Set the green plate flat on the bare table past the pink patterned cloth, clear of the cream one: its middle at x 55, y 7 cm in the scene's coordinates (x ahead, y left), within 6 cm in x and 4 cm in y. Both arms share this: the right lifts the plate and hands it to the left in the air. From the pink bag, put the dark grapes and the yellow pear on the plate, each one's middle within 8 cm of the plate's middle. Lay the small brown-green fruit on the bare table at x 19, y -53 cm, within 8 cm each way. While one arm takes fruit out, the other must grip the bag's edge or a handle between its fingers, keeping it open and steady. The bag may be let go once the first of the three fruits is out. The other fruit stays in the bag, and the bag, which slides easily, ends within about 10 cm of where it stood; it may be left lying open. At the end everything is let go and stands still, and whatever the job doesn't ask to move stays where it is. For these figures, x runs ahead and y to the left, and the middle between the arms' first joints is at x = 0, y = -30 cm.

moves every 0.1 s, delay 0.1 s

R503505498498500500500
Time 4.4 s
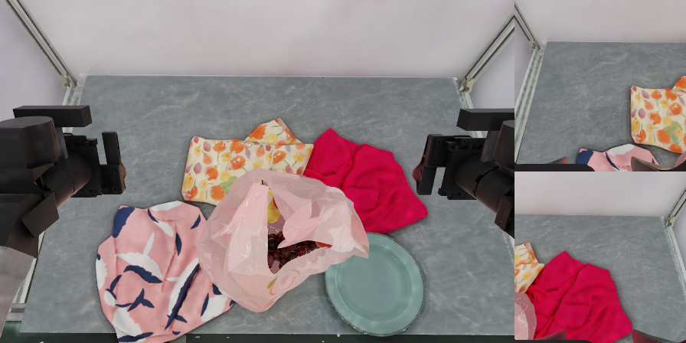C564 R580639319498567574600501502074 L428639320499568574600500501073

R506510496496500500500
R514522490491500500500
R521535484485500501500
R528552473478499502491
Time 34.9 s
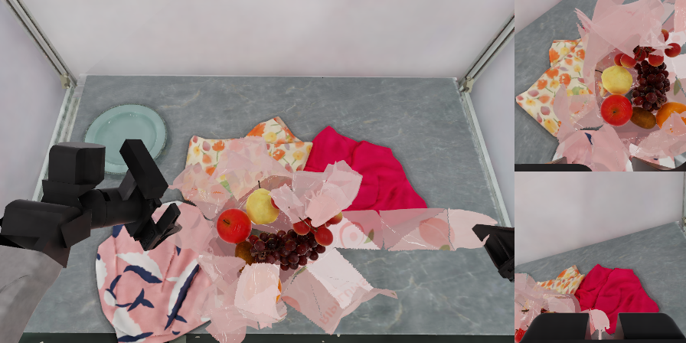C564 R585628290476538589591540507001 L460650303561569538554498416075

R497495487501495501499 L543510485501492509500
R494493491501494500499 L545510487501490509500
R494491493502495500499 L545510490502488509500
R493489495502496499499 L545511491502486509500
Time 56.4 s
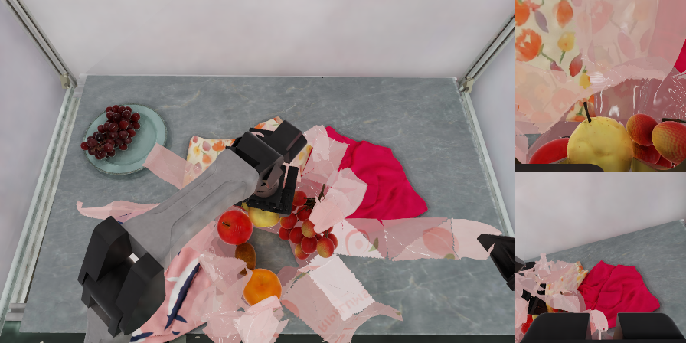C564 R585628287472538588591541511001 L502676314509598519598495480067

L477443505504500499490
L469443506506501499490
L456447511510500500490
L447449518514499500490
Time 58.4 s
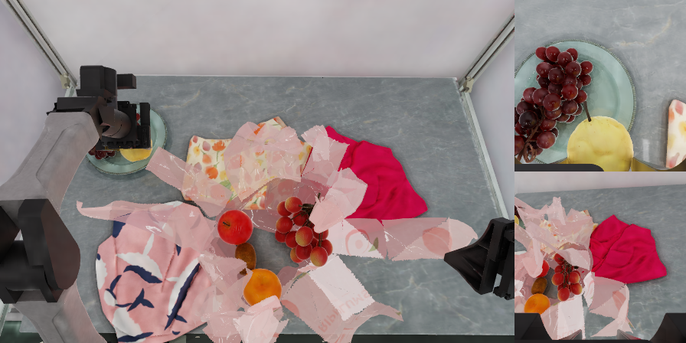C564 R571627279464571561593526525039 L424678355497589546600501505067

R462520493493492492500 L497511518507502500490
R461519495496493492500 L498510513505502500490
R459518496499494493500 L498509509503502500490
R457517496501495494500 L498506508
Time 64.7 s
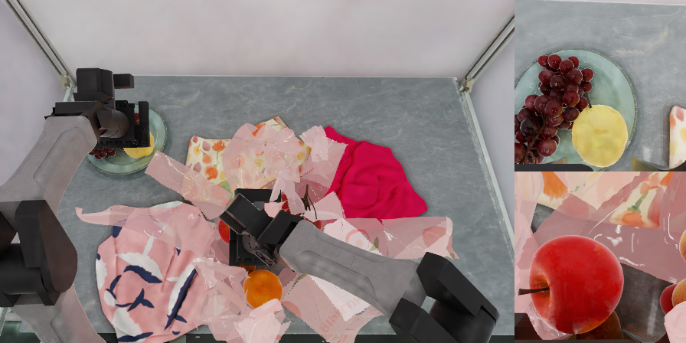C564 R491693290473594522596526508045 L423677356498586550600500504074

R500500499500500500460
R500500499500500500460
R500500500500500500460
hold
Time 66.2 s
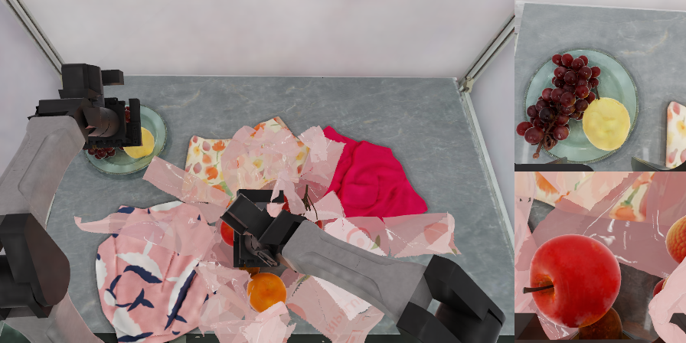C564 R494690288475595520597524508041 L420668352496585552600500507074

R531420495510492499490 L481457480503496500500
R541421494513489497490 L488471482501497500500
R553430492515487494490 L494484484
R561440490515485492490 L498489488
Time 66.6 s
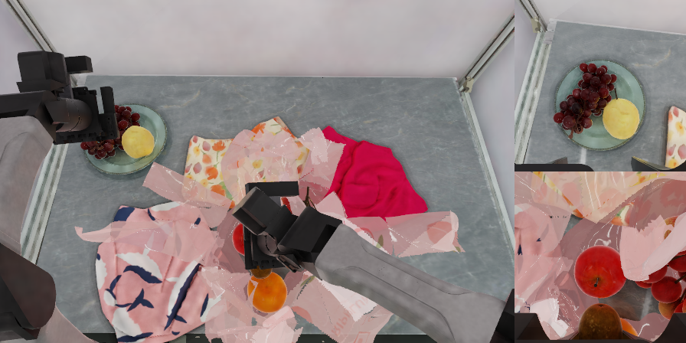C564 R501670286473592527596523516041 L414656349493583555599500513074

R571458489511487490490 L499488491
R581476489507490487490 L498487493
R588493489502493485490 L498487494
R589500489500495486490 L498487494
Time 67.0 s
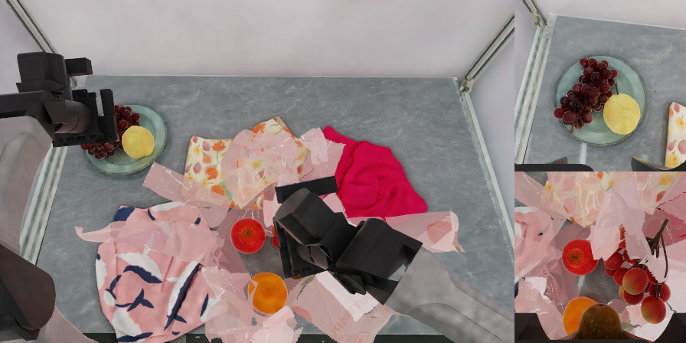C564 R518657284474590536594516529041 L414656347493584554599500513074

R587503488499495487490 L498488496
R584503487499494489490 L499490497
R573511487499493491490 L499496499
R564521486498492493490 L500501499
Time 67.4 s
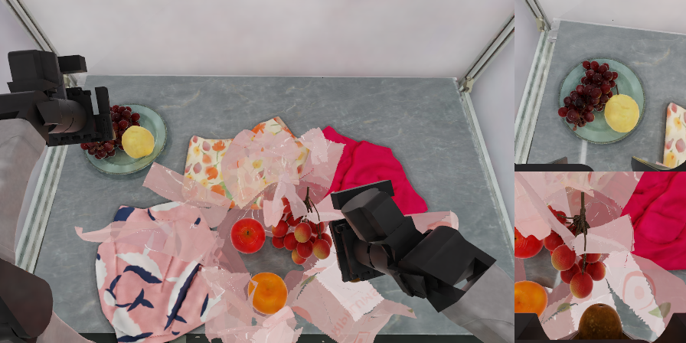C564 R545660283486592537596504527041 L413653346492583556599500513074

R549536487498492496490 L500503500
R537545492499492499490 L500503500
R521546500502492502490 L501503500
R511542508506492505490 L501503500
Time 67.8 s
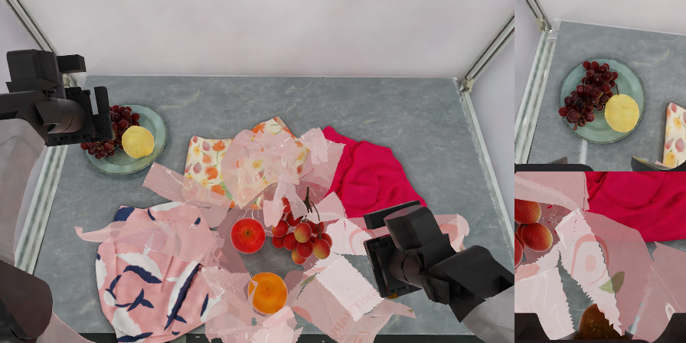C564 R564675276494596529596497528041 L413652346492583556599500514074

R501531515509493506490 L501503500
R497524518509495506490 L501503500
R494514519509496506490 L501503500
R494510517508497505490 L501503500
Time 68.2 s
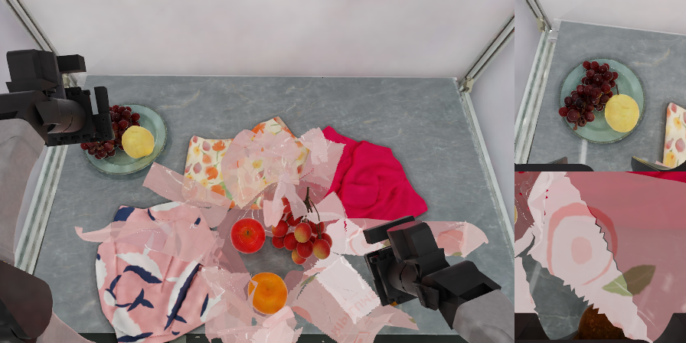C564 R567688275493596528595498532041 L413652346492583556599500514074

R495505513506497505490 L501503500
R495502511505498504490 L500503500
R496499509504498504490 L500503500
R497498507503498503490 L501503500
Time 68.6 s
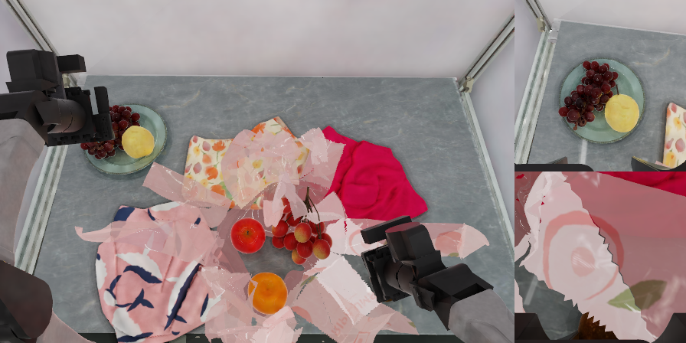C564 R566692278491594532595498532041 L413652346492583556599500514074

R497497505502498503528 L501502500
R498497504502498503528 L500502500
R498497503501498503527 L500502500
R498497503501498503507 L501502500
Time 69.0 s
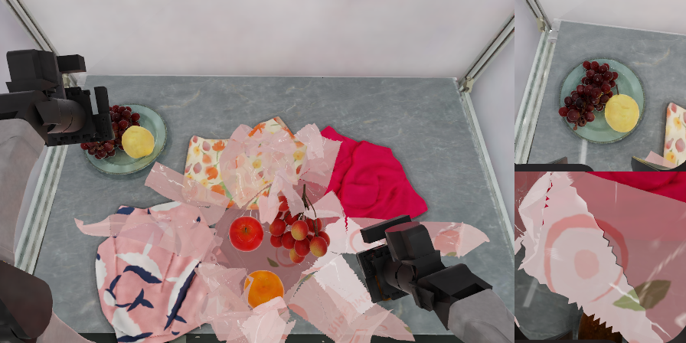C564 R566692278490594533595498533065 L413652346492583556599500514074

R498497503501498502500 L500502500
R498497503 L500502500
R499497502 L500502500
R499497502 L500502500
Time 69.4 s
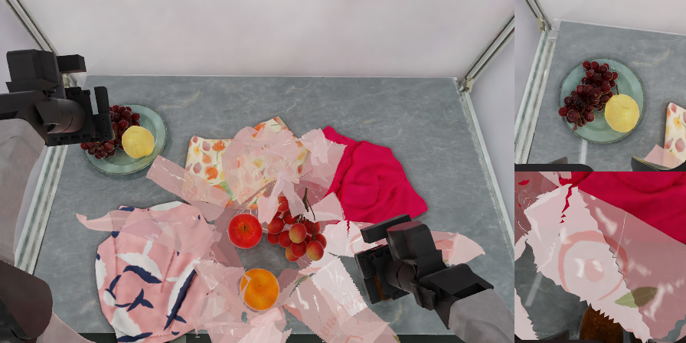C564 R566692278488594533594500534068 L413652346492583556599500514074

R500493501 L500502500
R501488499 L500502500
R503476494
R505465489500501500500
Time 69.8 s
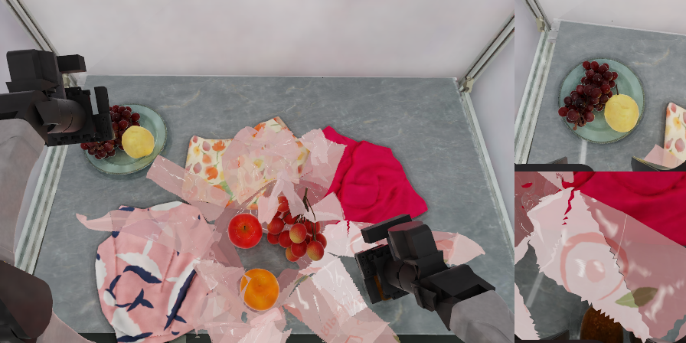C564 R565691279487593534594500535068 L413652346492583556599500513074

R511452486500505500500
R516446483500508500500
R526442482499514499500
R532441480498519499500
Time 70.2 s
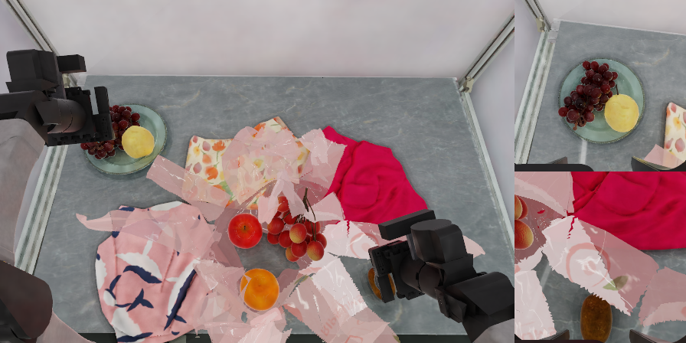C564 R568676279487590542595500530068 L413652346492583556599500513074

R533445481498521499500
R532449480498521500500
R524463480496517500500
R518474481495514500500
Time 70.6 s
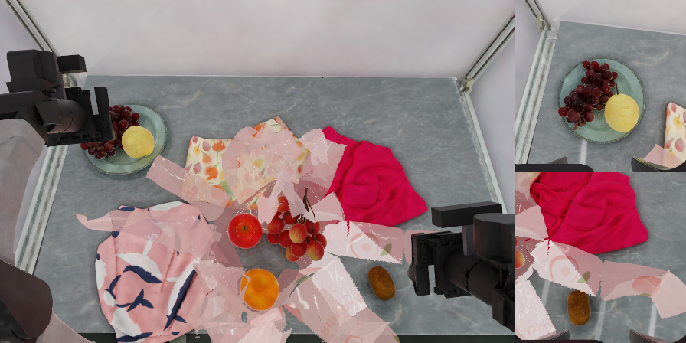C564 R578657279495587549600500510068 L413652346492583556599500513074

R508488483494508500500
R503495485494505500500
R501498488495504500500
R501497490496503500500
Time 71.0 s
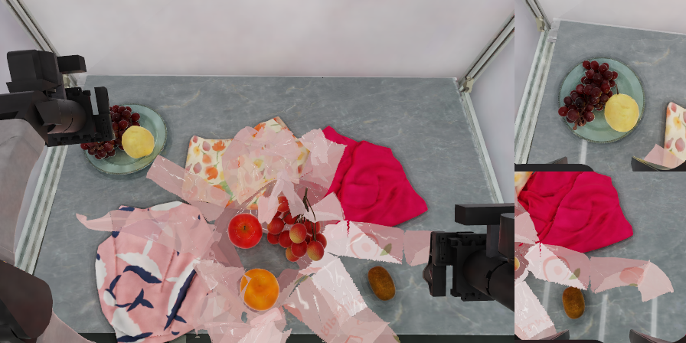C564 R581653277498588548600500503068 L413652346492583556599500513074

R501497492497503500500
R501496493497503500500
R501497495498503500500
R501498496
